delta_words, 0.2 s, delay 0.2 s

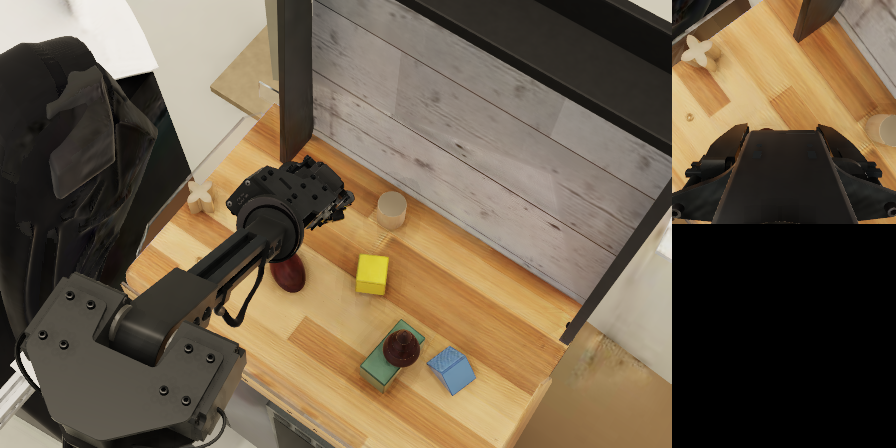R -37 783 372, -9 94 32, 95 -1 30, 51. Camera 853, 0 90 43, 100 0 0

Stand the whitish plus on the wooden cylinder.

R left 92 down 6 away 47 tipnear 3 ccw 29 tipright 2 close 1
